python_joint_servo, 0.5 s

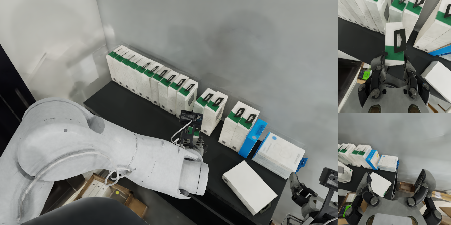R joints -52 -74 88 -121 -71 5 76, 557 -238 248, 95 14 -29, 15 -99 -1, 120. L joints -53 -94 56 -99 -127 40 39, 551 123 141, 75 32 -57, 40 -92 0, 36. Camera 163 -51 812, 51 36 -78, 58 -82 0
right.servo_j([-0.899, -1.300, 1.540, -2.106, -1.236, 0.084, 1.325])
right.gripper.move(0.120)
left.servo_j([-0.918, -1.636, 0.977, -1.721, -2.216, 0.700, 0.684])
left.gripper.move(0.036)

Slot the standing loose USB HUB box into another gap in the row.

left.servo_j([-0.970, -1.483, 1.124, -1.844, -1.866, 0.545, 0.512])
left.gripper.move(0.024)
